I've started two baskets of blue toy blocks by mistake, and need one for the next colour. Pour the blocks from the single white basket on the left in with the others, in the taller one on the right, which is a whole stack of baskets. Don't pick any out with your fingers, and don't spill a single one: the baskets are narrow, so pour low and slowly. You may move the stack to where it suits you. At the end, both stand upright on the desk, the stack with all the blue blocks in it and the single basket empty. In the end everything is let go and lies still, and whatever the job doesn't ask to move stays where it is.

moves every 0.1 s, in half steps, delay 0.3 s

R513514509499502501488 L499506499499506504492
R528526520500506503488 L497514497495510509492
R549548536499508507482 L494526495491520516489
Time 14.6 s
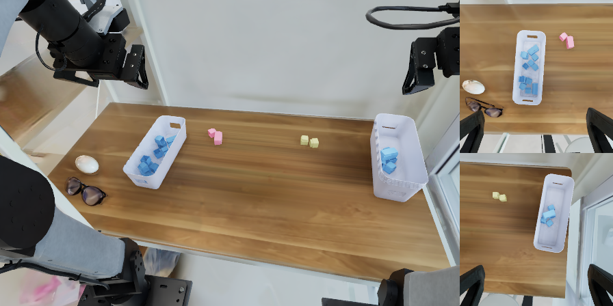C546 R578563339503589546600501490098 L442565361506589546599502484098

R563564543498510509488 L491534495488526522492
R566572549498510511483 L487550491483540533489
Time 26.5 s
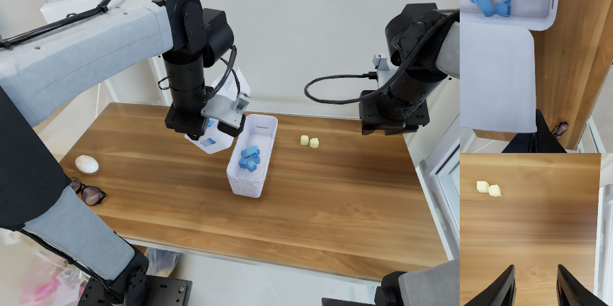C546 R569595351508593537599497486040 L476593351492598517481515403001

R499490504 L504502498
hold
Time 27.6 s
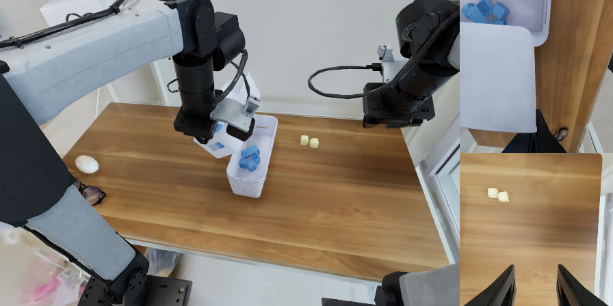C546 R568591352504591541599500489040 L482594349495599514478513403001

L605508468495488482500
L598514469493488478500
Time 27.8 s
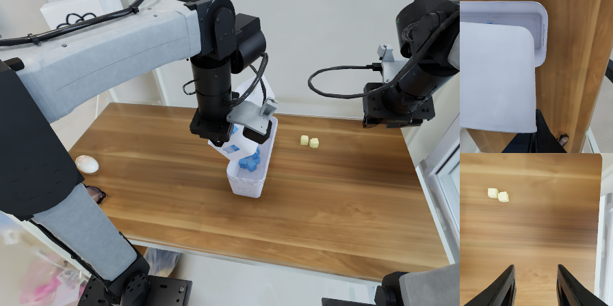C546 R568591352504591541599500489040 L488594347496599514476512404001

L568520481490488469500
L545526486488490465500
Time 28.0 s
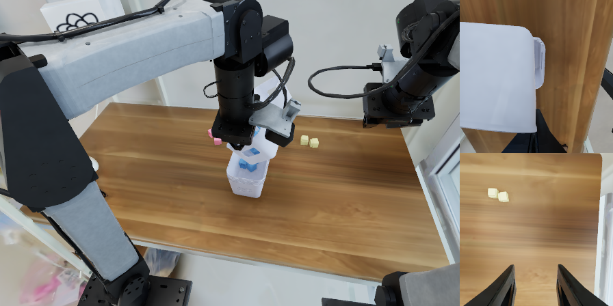C546 R568591352504591541599500489040 L500595343500599512476512404001

L516536485484494464500
L493540481481496464500
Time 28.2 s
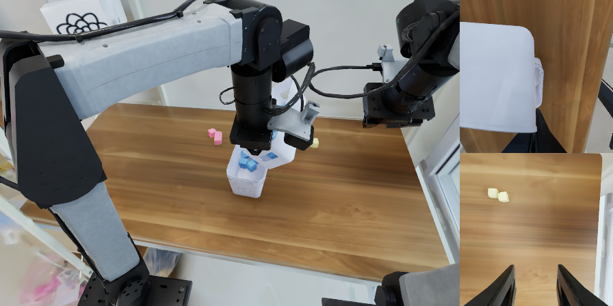C546 R568591352504591541599500489040 L509596341507599511478513403001

L486526485482498463500
L486520485484500461500
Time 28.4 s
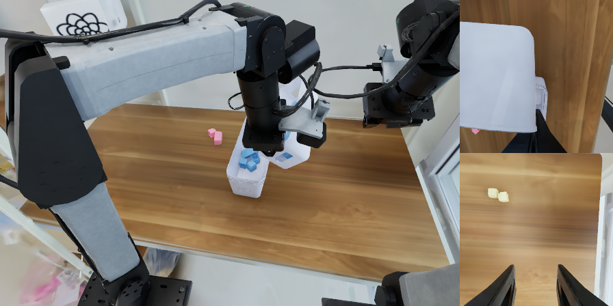C546 R568591352504591541599500489040 L514598341517598510481513403001

L488514484485504463500
L486512482485504463500
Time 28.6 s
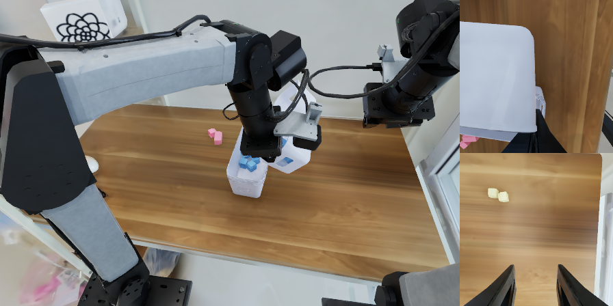C546 R568591352504591541599500489040 L514602341527596507484511402001

L488510481485506463500
L489508482487506461500
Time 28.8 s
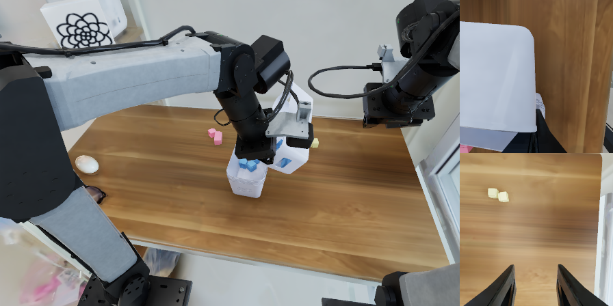C546 R568591352504591541599500489040 L514603342536593505487510401001

L489506482487508464500
L490504481488508465500
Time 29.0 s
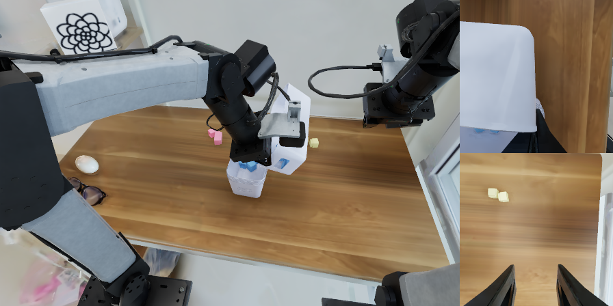C546 R568591352504591541599500489040 L513605342545590502488508401001

L492500482490508467500
L492500482490506467500
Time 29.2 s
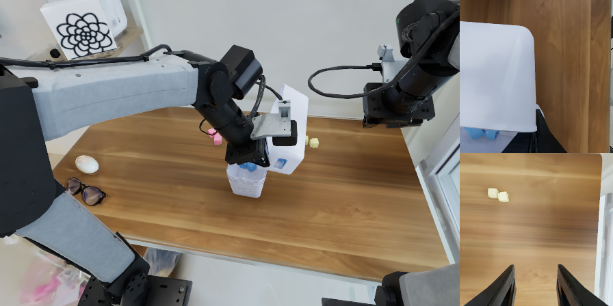C546 R568591352504591541599500489040 L513606342552585500489507401001

L492498482491506468500
L490498481490506469500
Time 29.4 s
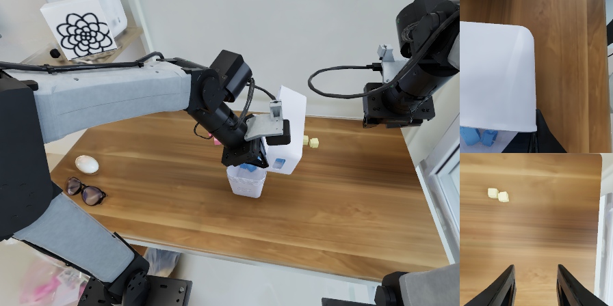C546 R568591352504591541599500489040 L512606342559581498489505401001

L493498481493506478500
L495496482496506483500
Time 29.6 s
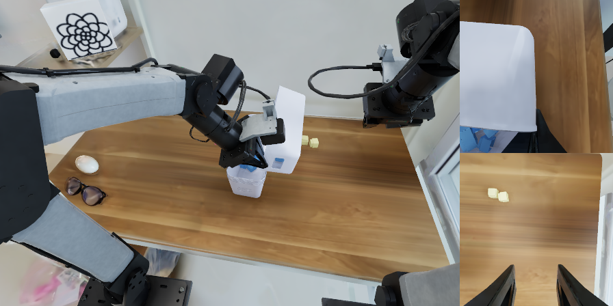C546 R568591352504591541599500489040 L512606342565576496489504401001

L496496483499506489500
L494496486500504492500
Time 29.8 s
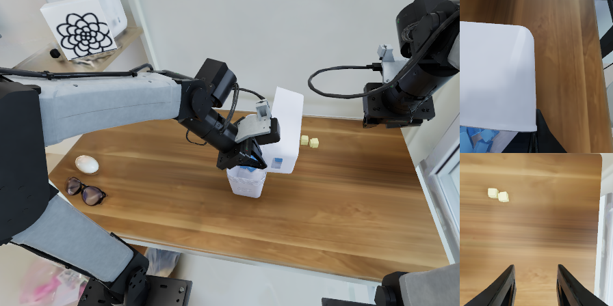C546 R568591352504591541599500489040 L512607342569572494489502401001

L492498488501504493500
L492498488501502493500
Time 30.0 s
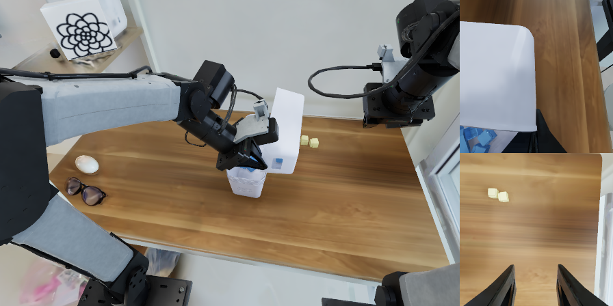C546 R568591352504591541599500489040 L512606341571570493489501401001

L494500492
L497500494
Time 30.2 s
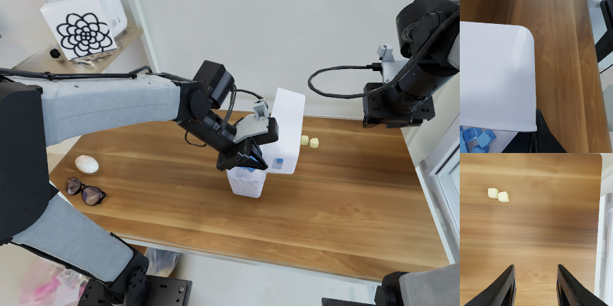C546 R568591352504591541599500489040 L512606341571570492488501401001

hold
hold
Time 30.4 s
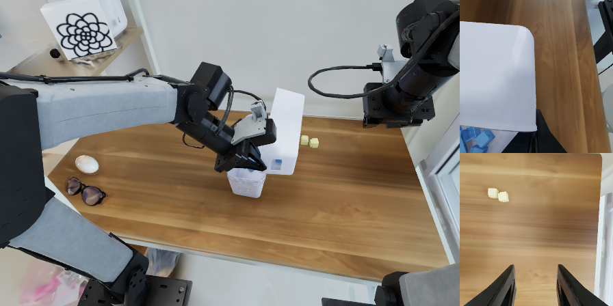C546 R568591352504591541599500489040 L511606340573568492488502401001

hold
hold
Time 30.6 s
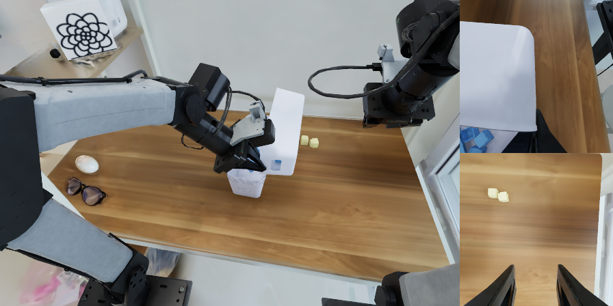C546 R568591352504591541599500489040 L511606340573568492487502401001

hold
hold
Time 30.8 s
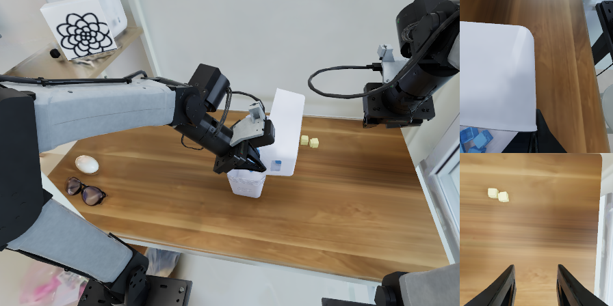C546 R568591352504591541599500489040 L511606340573567492487502401001

L499500501498500496500
L497500500497500492500
L497500500495500488500
L497500497495502485500
L498498496495502488500
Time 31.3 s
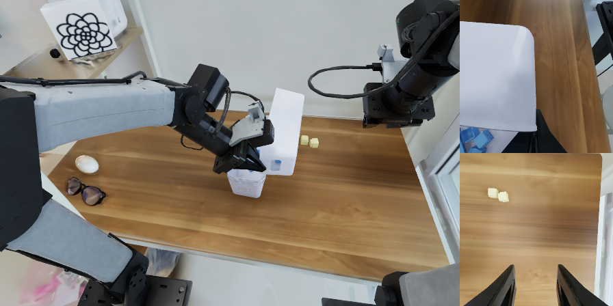C546 R568591352504591541599500489041 L511606340574567492488502401001

L500496494497504489500
L501496496497504489500
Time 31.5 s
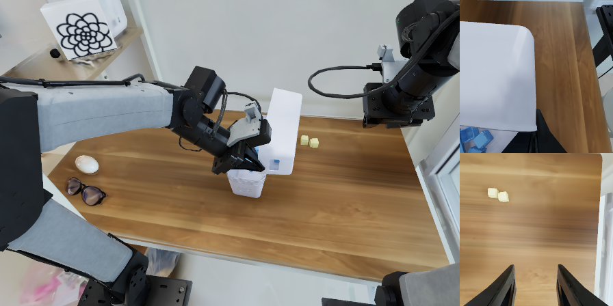C546 R568591352504591541599500489041 L510606340576564492488501401001

L501496499497502492500
L501498499497502492500
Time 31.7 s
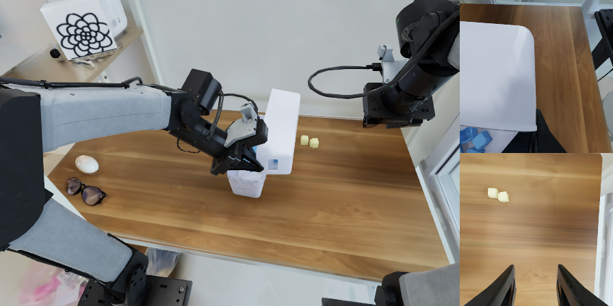C546 R568591352504591541599500489041 L510607340578562491488500401001

L500500497497502492500
L500502497495502493500
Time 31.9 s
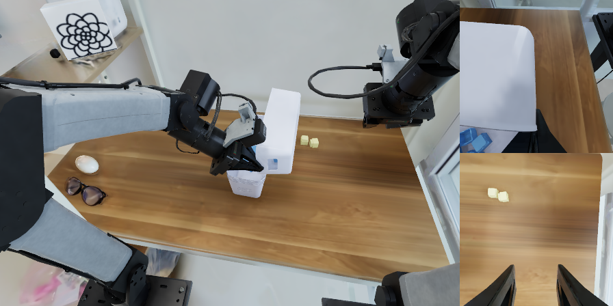C546 R568591352504591541599500489041 L510606340579560491488501401001

L500502497495502493500
L501500499495502493500
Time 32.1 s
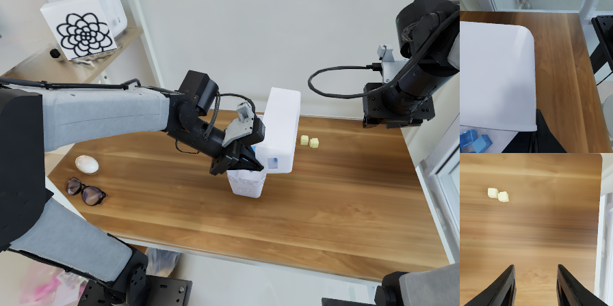C546 R568591352504591541599500489041 L510606340581558490488501401001

L500502497495502493500
L500504497495502493500
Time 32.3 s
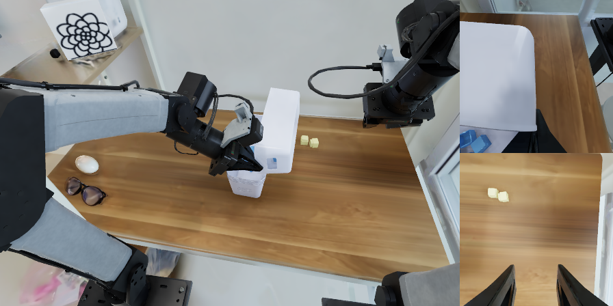C546 R568591352504591541599500489041 L510606340582557490488500401001

L500504497495502493500
L500504497495502493500
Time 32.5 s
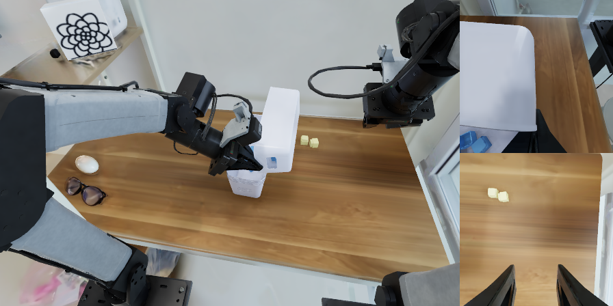C546 R568591352504591541599500489041 L510605340583555490488500401001

L500504497495502493500
L500506497495502493500
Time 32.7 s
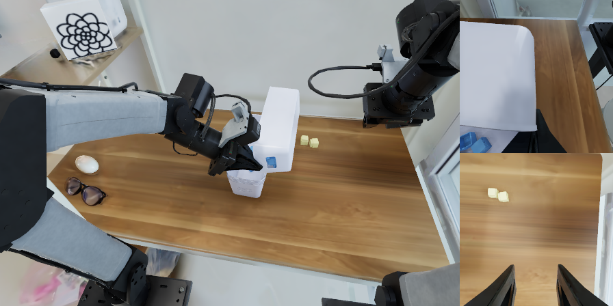C546 R568591352504591541599500489041 L510605340584553489487500401001

L500506497494502495500
L500506497494500495500
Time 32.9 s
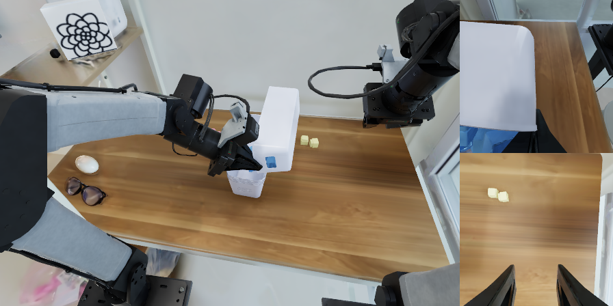C546 R568591352504591541599500489041 L509605340585552489487500401001

L499506499494500495500
L499508499491500495500
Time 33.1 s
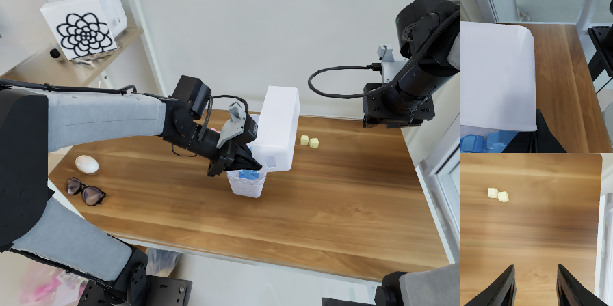C546 R568591352504591541599500489041 L509605340586550489487500401001

L499506499491500495500
L499508499491502492500
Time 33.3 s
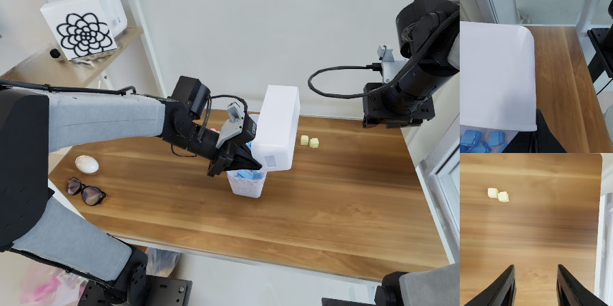C546 R568591352504591541599500489041 L509605340587549489487501401001

L497510497491502489500
L494510497488502484500
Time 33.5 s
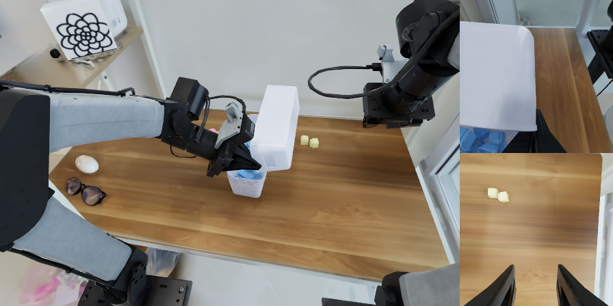C546 R568591352504591541599500489041 L509605341587547489487501401001

L491508498486502479500
L491506498485502478500
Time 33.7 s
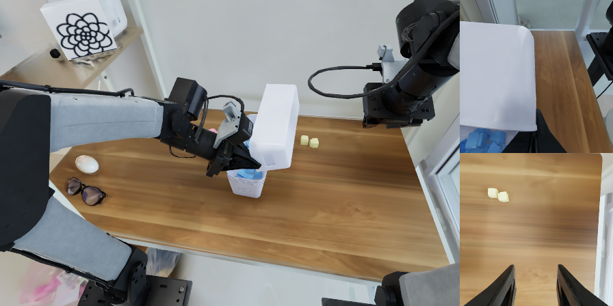C546 R568591352504591541599500489041 L509604341589545489487501401001

L491504495485504475500
L493502493483504477500
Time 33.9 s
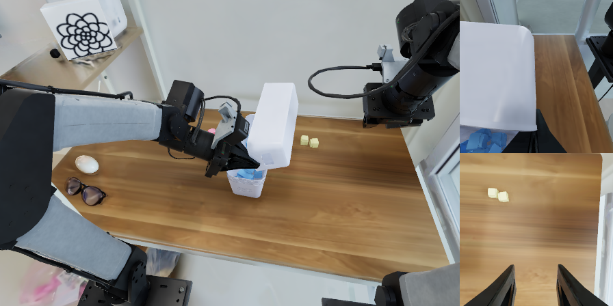C546 R568591352504591541599500489041 L508604341590542489487501401001

L493502493482504478500
L495502493484504485500
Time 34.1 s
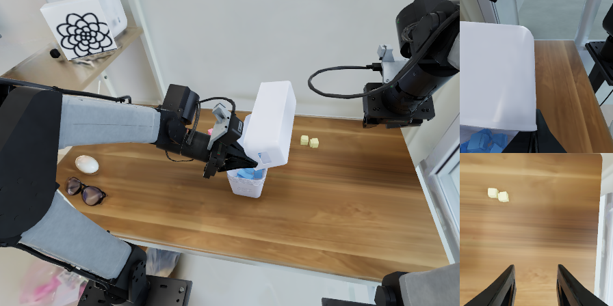C546 R568591352504591541599500489041 L507604342593534489488501401001

L498506493484502491500
L500508494487502496500
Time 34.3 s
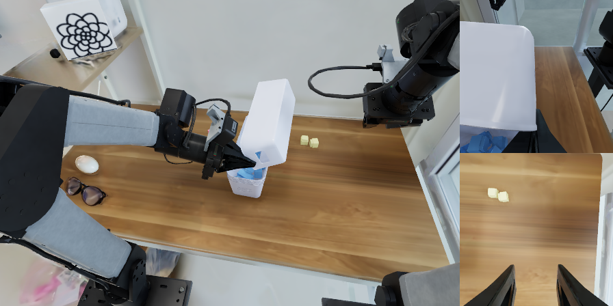C546 R568591352504591541599500489041 L507604342595530488487501401001

L501512496486502501500
L500512497487500502500
